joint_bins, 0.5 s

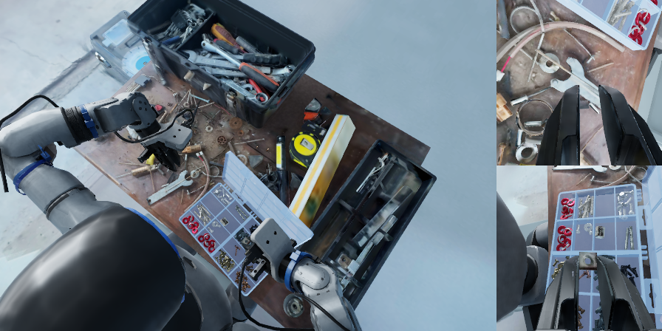R joints -23 -75 8 -51 74 53 38, 137 -54 124, -7 76 -64, 97 -10 -23, 13. L joints -57 103 -61 -19 -50 32 -71, 177 193 83, -16 -52 -84, -90 -26 34, 14. Camera 116 -68 680, 26 19 -95, 60 -80 0

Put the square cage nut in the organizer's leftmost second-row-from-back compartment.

47 220 215 144 157 169 1 0 128 128 128 128 128 128 128 39
